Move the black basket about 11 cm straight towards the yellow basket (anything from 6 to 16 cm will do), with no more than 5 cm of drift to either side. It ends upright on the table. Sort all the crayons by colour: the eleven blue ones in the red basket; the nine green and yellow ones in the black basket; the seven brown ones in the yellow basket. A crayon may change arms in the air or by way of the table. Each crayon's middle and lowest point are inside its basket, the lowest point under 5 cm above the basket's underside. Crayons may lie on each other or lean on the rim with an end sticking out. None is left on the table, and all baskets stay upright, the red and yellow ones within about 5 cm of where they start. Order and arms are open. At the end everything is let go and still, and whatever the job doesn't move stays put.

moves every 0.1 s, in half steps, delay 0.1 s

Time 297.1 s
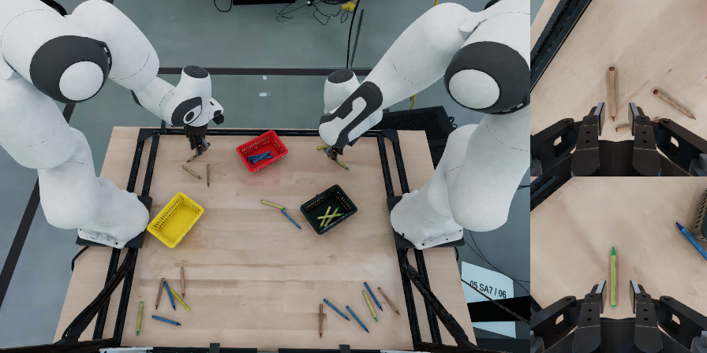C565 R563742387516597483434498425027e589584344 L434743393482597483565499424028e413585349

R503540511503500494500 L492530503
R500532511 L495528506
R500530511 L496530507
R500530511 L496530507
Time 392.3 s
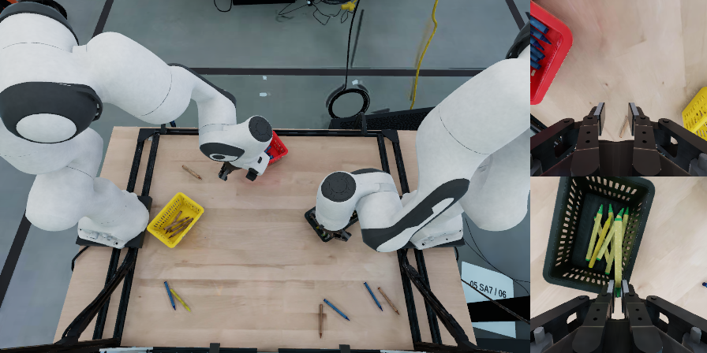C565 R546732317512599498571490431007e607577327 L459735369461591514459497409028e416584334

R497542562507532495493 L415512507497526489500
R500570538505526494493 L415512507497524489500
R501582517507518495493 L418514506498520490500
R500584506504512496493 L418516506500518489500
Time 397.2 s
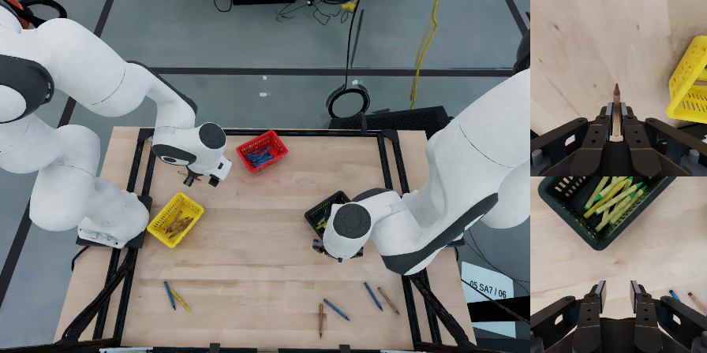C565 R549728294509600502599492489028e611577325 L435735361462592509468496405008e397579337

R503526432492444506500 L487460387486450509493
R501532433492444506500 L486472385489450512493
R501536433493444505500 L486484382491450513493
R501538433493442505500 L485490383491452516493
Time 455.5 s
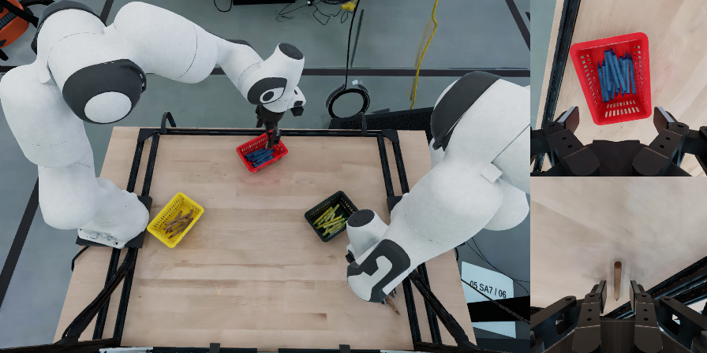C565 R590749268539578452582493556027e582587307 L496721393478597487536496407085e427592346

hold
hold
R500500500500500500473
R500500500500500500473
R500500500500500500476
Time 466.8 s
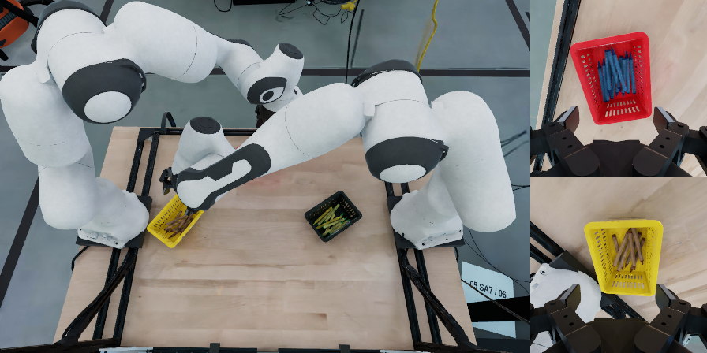C565 R430720332460589476574516435085e553608328 L496721392478597487536495407085e427592346

hold
hold
hold
hold
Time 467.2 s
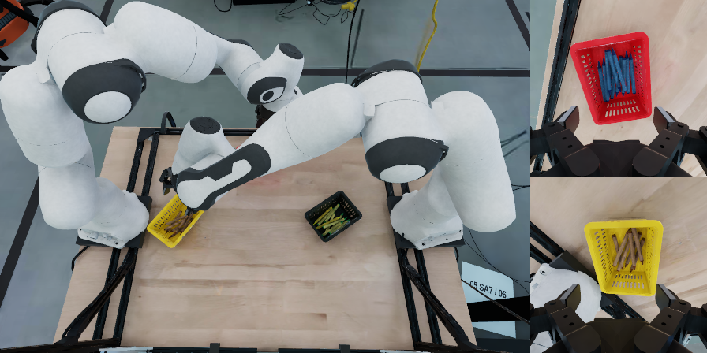C565 R430720332460589476574516435085e553608328 L496721392478597487536495407085e427592346

done
